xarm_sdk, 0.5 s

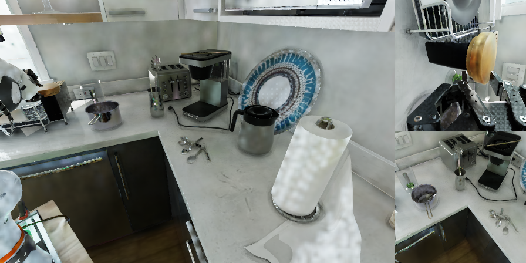R 298 531 238, 44 72 -53, 33 42 84, 41. Camera 147 -557 527, 63 57 -53, 66 -75 -1
arm.set_servo_cartesian([297.9, 530.7, 237.6, 122.3, -3.3, 146.8])
arm.set_gripper_position(404)

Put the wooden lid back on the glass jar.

arm.set_servo_cartesian([279.0, 522.7, 234.4, 120.8, 0.1, 149.6])
arm.set_gripper_position(403)
